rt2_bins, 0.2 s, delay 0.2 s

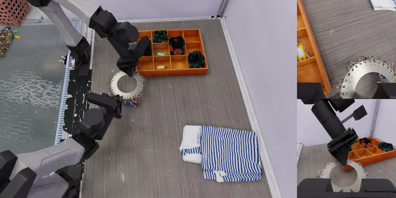R 202 12 119, 40 90 -14, 91 -41 1, 13. L 250 153 89, 46 -34 -82, -41 -90 14, 26. Camera 291 -361 832, 3 45 -89, 100 -7 0

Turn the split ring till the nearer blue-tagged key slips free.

0 129 128 134 106 138 127 210 128 128 127 126 129 127 255
